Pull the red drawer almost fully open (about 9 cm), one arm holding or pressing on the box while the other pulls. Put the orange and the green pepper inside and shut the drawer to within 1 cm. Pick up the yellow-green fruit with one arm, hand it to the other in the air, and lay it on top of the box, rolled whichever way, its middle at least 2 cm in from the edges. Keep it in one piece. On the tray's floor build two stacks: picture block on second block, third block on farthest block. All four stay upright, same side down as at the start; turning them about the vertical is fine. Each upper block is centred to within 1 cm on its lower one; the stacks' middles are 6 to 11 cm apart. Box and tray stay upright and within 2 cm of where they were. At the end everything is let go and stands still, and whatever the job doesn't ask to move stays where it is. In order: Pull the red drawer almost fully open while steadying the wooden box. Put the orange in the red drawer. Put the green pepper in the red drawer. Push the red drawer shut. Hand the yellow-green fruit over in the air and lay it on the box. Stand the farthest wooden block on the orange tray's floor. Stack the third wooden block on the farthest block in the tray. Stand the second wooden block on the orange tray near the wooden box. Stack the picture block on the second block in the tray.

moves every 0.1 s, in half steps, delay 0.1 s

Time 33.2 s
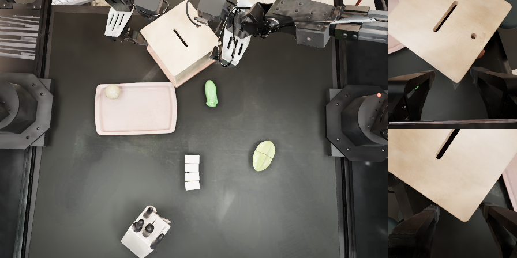C582 R475664338544589487471500404053 L515663327455588514469500405054

R506494500 L496504488
R504496500 L496504490
R504496500 L496502492
R504496500 L496502492
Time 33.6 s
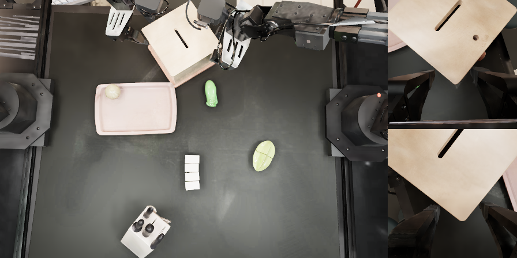C582 R475664338544589487471500404053 L515664326455588514470500405054

R504496500 L496500496
L496500496
hold
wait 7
R486492502500496500500 L514494496500496500500
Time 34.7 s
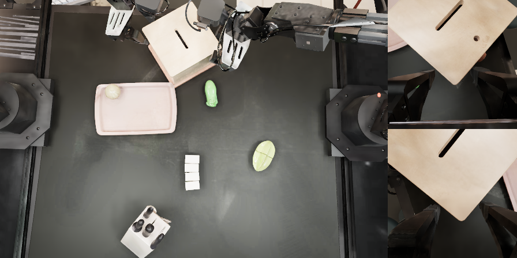C582 R475663338544589487471500404053 L515664325455588514470499404054

R468486503500494500500 L530486495500494500500
R464452503 L548456501500490500500
R460426503500498504500 L563432516500488502500
R502422496500502510500 L585424541498480502500
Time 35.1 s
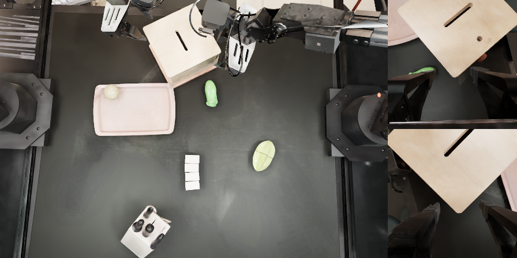C582 R473655338547588488473501404053 L519657322452587510481501402054

R546424489502506512500 L606428567496472502500
R557466482502508512500 L591450595494460504500
R551508482500508512500 L568466612492452508500
R522528491500504512500 L507512600490448510500
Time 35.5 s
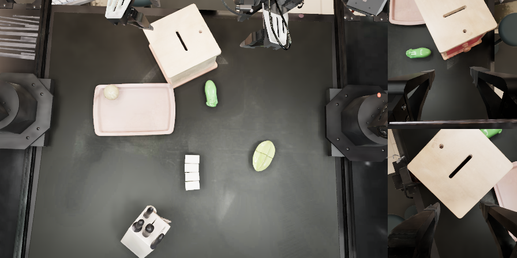C582 R483644337544589488471501404053 L532647334449586496511502401054

R500522500500502510500 L463552581490446510500
R488518502500502508500 L438582550490452508500
R486518502500502506500 L437592536492462506500
R486518502500502506500 L453578523494474504500
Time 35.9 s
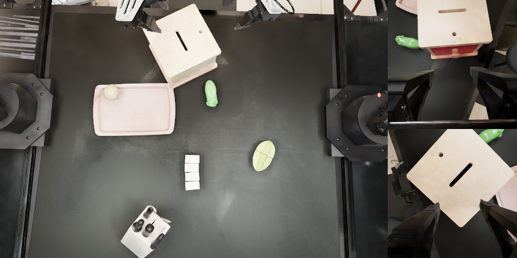C582 R485645336543590488471501404053 L522659343449583477543501410054

R486518502500500506500 L467560517494480502500
R488516500500502506500 L489532518494490502500
R490514498 L505512518
R492510498 L513502518
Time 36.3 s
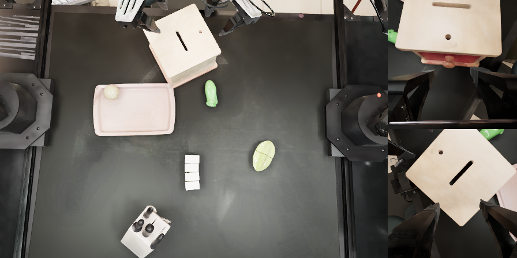C582 R484646337541590488470501405053 L516666344451582471552501415054

R496504500 L515500518
L516500515
L515500518
L515498518
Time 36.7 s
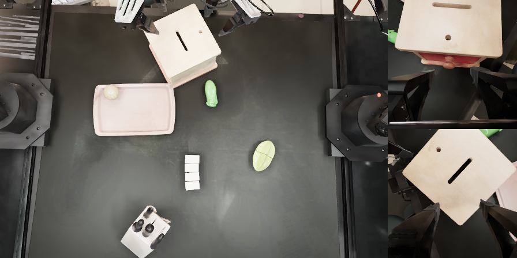C582 R484647336540591488470501405053 L516666344451582470553500415054

L512500514
L506500508
hold
hold
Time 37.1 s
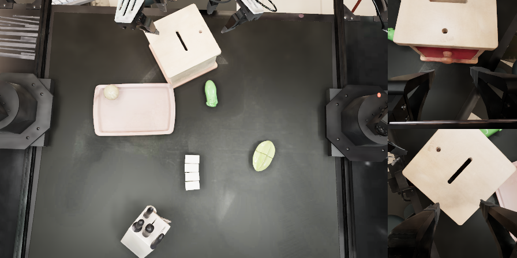C582 R484647337540591488470501405053 L518666346451582470551499414054

hold
R500516500 L492512486500504500500
R500534500 L485522474500510500500
R500550498 L481534467500510500500
R502556498 L477538461500506498500
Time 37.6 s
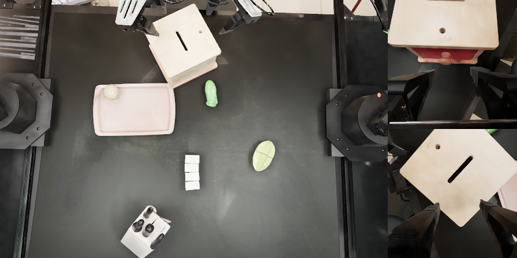C582 R483653337540591488470501405053 L515670344448581473547501412054

R502544498 L477536469
R502532496 L481540475
R502524496 L491528480
R504522496 L500518484
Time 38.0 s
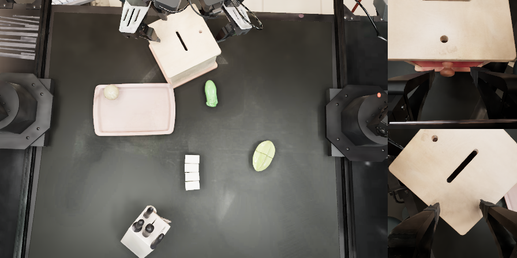C582 R483659337540591488470501405053 L512674341448582474546501411054

R504514496 L502510488
R500510494 L504510488
R498512492 L502508488
R498510494 L502508488
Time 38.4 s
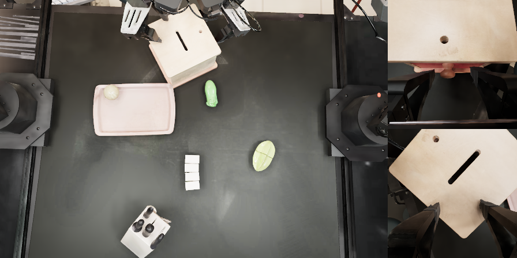C582 R484659337541590489470502405053 L512674341448582474546501411054

R498510492 L504506490
R498510492 L502504494
R498510492
R498510492
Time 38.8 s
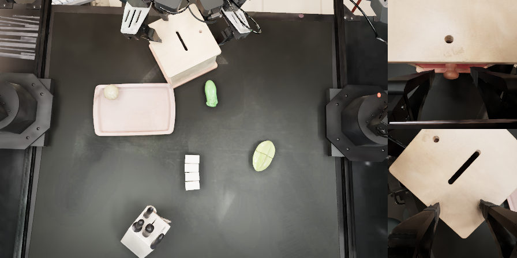C582 R484659337541590489470502405053 L512675340449582473546500411054

R498510492
R498510492
R498510492
R498510492
R498510492
R498510492 L500500502500500500460
R498510492 L500500500500500500460
R498510492 L500500500500500500460
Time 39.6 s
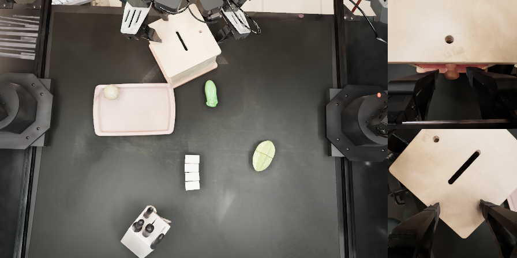C582 R484659337541590489470502405053 L512675339449582473546500411022

R498510492 L500500502500500500479
R498510492 L500500502500500500479
R498510494 L500500502500500500479
R498510494 L518500511
R498510494 L537500523
R498510494 L557498532
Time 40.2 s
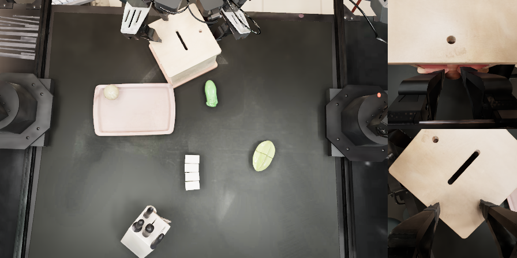C582 R484659337541590489470502405053 L513675340449582473546500411022

R498510494 L573500542
R498510494 L577498544
R498510494 L577498544
R498510494 L573500540
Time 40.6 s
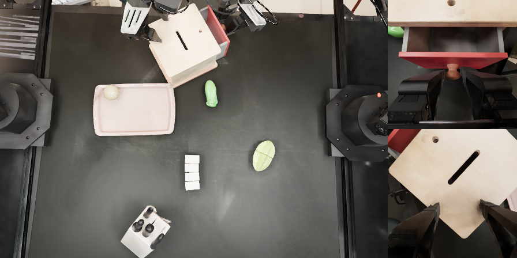C582 R484659337541590489470502405053 L524675346449581472547499412022

R498510494 L569500538
R498510494 L547498527
R498510494 L529498517
R498510494 L514500510
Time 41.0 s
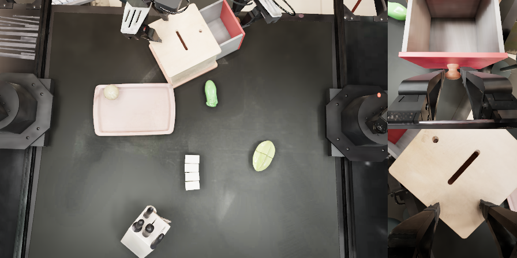C582 R484659337542590489470502405053 L532675350449582472547499412022

R498510494 L512500508
R498508494 L512500508
R498508494 L512500508
R498508494 L510498506
R498508494 L506500504
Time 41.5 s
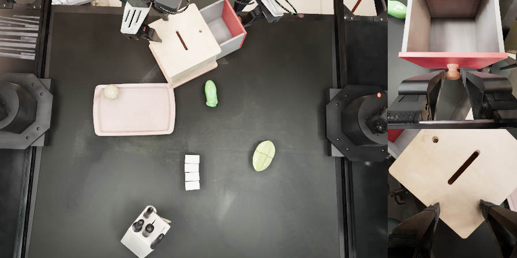C582 R484659337542590489470502405053 L533675350449582472547499412022

R498508494
R498508494
R498508494
R498508494
R498508494
R498490494 L500498502500500502532
R498470494 L500498502500500502532
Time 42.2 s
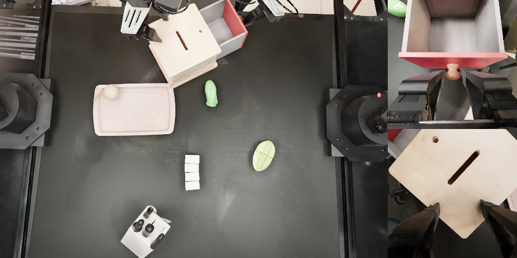C582 R484659337541590489470502405053 L533675351449582473546499411027

R485446482502512504500 L498498500500500500526
R475422473506524504500 L494498494500500500507
R450438448518550505500 L506484498
R430468424526574509500 L522468507
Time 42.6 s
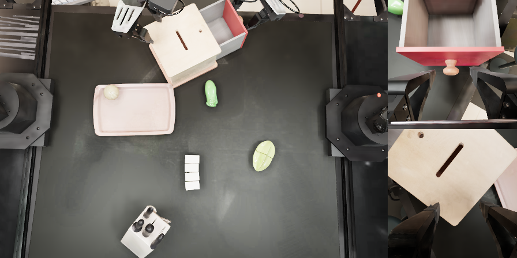C582 R478652333534593485457501410053 L534675352449582474546500411052

R415504411528588515500 L536432507500492496500
R413524411529592517500 L544404511504490492500
R411538413526584515500 L518384487510480486500
R411544413524576515500 L493378462513472478500
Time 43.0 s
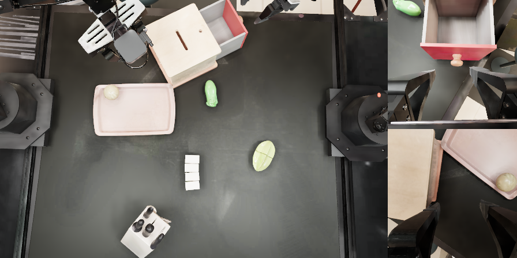C582 R460658315514598488412506452053 L541659351457586472552498415052

R415552419524574515500 L470390433521458469500
R422560424524576513500 L457402415529446463500
R446552450520566511500 L451432401541436457500
R471542473516554509500 L453456395548428450500
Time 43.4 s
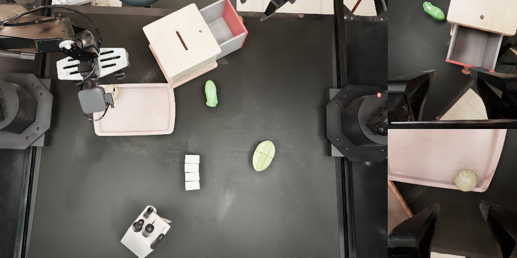C582 R448666304503600496400502491053 L536645339483596476572495431052

R488522490510530506500 L448482388559426458500
R496510496504512502500 L444500386563426468500
R500504498 L445522394567426482500
L451540399570424488500
